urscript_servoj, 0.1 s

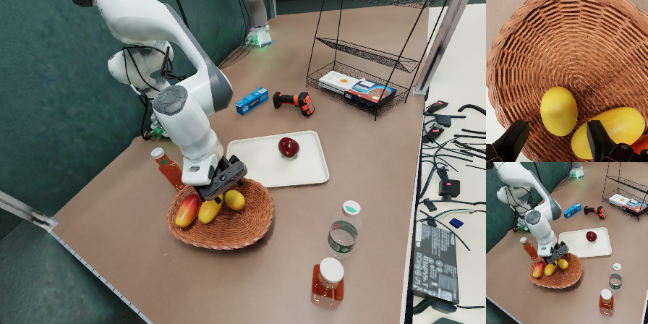R joints -24 21 -7 -118 12 138 -12, 506 -289 96, 2 9 -100, -44 -89 -8, 68. Camera 824 -542 635, -46 51 -73, 86 46 -21
servoj([-0.4208, 0.3704, -0.1217, -2.0576, 0.2055, 2.4046, -0.2150])
rq_move(0)

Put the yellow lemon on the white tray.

servoj([-0.4279, 0.3771, -0.1171, -2.0642, 0.2395, 2.4351, -0.2475])
